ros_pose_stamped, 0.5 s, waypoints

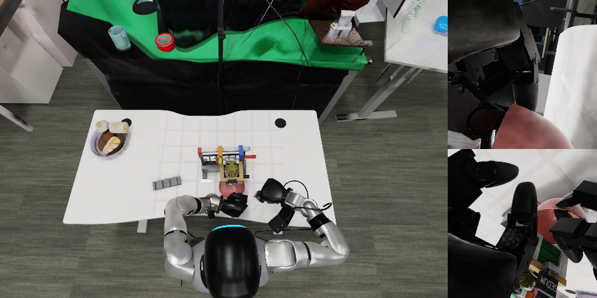R 201 -165 128, 0 2 -100, 42 91 2, 8, tips -8 79 125, 2 97 123, -44 50 62. L 246 -76 60, 74 -51 -44, 66 66 36, 4, tips -13 -83 122, -10 -95 122, -52 -47 58. Camera 1 3 1077, 42 -2 -91, -8 -100 -2
right_pose: {position: {x: 0.2011, y: -0.1652, z: 0.1276}, orientation: {x: -0.214, y: -0.977, z: -0.010, w: 0.005}}
right_gripper: {position: 0.0082}
right_thumb: {thumb_x: -0.0075, thumb_y: 0.0794, thumb_z: 0.1249}
right_index: {index_x: 0.0025, index_y: 0.0969, index_z: 0.1228}
right_middle: {middle_x: -0.0438, middle_y: 0.0505, middle_z: 0.0621}
left_pose: {position: {x: 0.2461, y: -0.0765, z: 0.0601}, orientation: {x: 0.412, y: 0.743, z: -0.050, w: 0.526}}
left_gripper: {position: 0.0037}
left_thumb: {thumb_x: -0.0132, thumb_y: -0.0826, thumb_z: 0.1222}
left_index: {index_x: -0.0104, index_y: -0.0953, index_z: 0.1217}
left_middle: {middle_x: -0.0516, middle_y: -0.0475, middle_z: 0.0584}

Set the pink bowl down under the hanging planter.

right_pose: {position: {x: 0.2013, y: -0.1652, z: 0.1278}, orientation: {x: -0.214, y: -0.977, z: -0.010, w: 0.004}}
right_gripper: {position: 0.0147}
right_thumb: {thumb_x: -0.0075, thumb_y: 0.0799, thumb_z: 0.1247}
right_index: {index_x: 0.0026, index_y: 0.0966, index_z: 0.1227}
left_pose: {position: {x: 0.2640, y: -0.0769, z: 0.0576}, orientation: {x: 0.412, y: 0.743, z: -0.047, w: 0.525}}
left_gripper: {position: 0.0000}
left_index: {index_x: -0.0107, index_y: -0.0961, index_z: 0.1220}
